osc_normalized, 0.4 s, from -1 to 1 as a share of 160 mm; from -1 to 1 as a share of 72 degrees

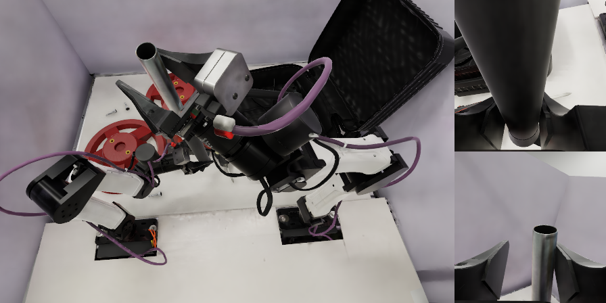R 46 60 654, 42 71 57, 74 -63 24, 54. L 193 13 147, 17 -99 2, -95 -17 -25, 35. Camera -200 -33 870, 49 -2 -87, -7 -100 -2

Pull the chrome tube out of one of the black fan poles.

[0.044, -0.341, -0.358, -0.034, 0.078, -0.036, -0.31, 0.116, 0.032, 0.005, -0.005, 0.016, 0.025, 1.00]
